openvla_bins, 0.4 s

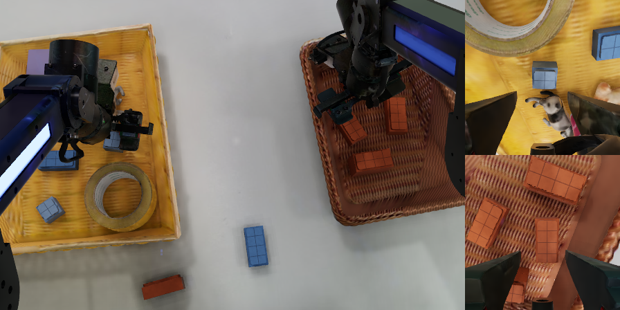R 206 -71 785, 8 39 92, -88 46 -12, 51. L -202 -36 774, 2 9 100, -99 -11 3, 55. Camera 802, 0 -26 -97

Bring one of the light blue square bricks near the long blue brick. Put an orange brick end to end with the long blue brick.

128 128 128 128 128 128 154 128 128 128 128 128 128 164
